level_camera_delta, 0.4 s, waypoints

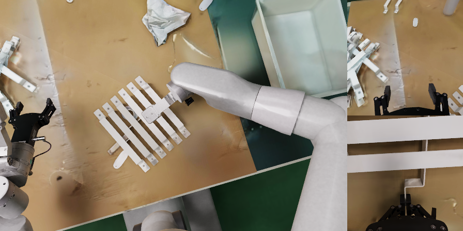R 63 845 125, 2 100 2, -64 -1 76, 2. L -342 671 69, -11 60 80, 99 0 14, 71. Camera 874, 4 100 6, 100 -4 0

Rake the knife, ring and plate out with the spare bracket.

R482503482499499500498
